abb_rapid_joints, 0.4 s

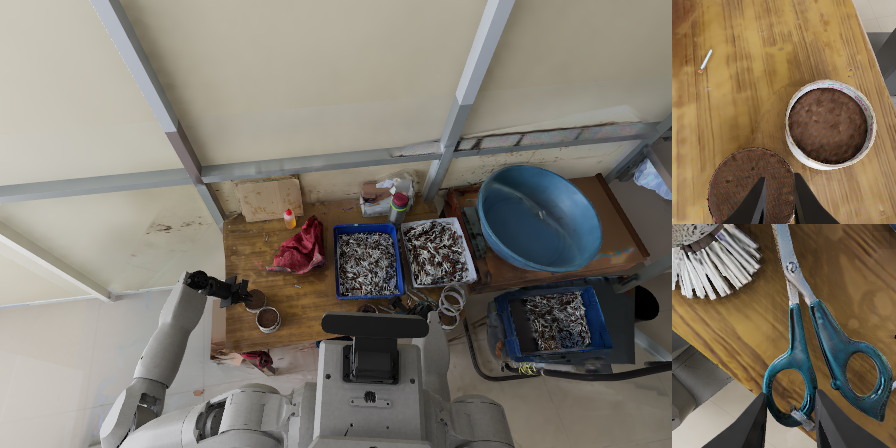R joints 20 -1 0 119 78 -41 89, 356 -180 45, 16 18 -97, 78 -63 1, 25. L joints -18 55 3 -99 7 -3 78, 394 382 123, 0 -68 -74, -100 0 0, 15. Camera -17 54 1432, 49 2 -87, 5 -100 0
T_ROB_R: MoveAbsJ [20.0,-1.4,0.4,119.0,78.5,-40.8,89.2], vmax, fine, tool0;
T_ROB_R: g_MoveTo 25.1;
T_ROB_L: MoveAbsJ [-17.5,55.4,3.0,-98.8,6.7,-3.0,78.3], vmax, fine, tool0;
T_ROB_L: g_MoveTo 15.3;

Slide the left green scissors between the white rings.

T_ROB_R: MoveAbsJ [20.8,-0.8,-1.7,122.1,73.7,-39.0,88.8], vmax, fine, tool0;
T_ROB_R: g_MoveTo 0.0;
T_ROB_L: MoveAbsJ [-17.2,55.5,2.9,-98.7,6.7,-2.9,78.4], vmax, fine, tool0;
T_ROB_L: g_MoveTo 16.6;
